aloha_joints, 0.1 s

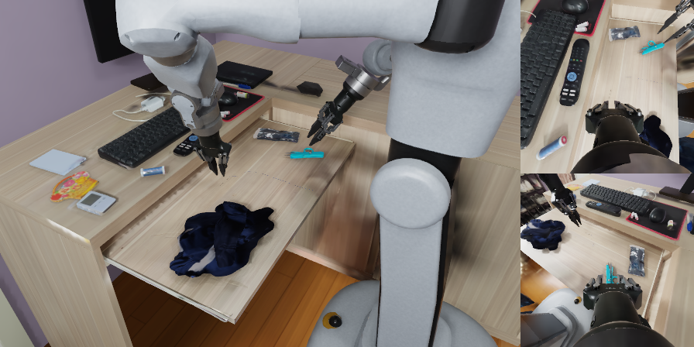R joints -78 21 -9 126 56 -30 20, 320 -191 62, 50 30 -81, 53 -85 0, 42. L joints -21 -56 98 -88 -65 31 21, 464 68 53, 6 -31 -95, -98 -18 0, 18. Camera -43 769 668, 39 -71 -58, -88 -48 0
[-0.368, -0.985, 1.702, -1.542, -1.141, 0.542, 0.363, 0.18, -1.355, 0.372, -0.159, 2.197, 0.985, -0.532, 0.352, 0.41]

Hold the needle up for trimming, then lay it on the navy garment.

[-0.368, -0.994, 1.708, -1.533, -1.132, 0.531, 0.376, 0.16, -1.347, 0.379, -0.165, 2.190, 0.982, -0.534, 0.353, 0.41]
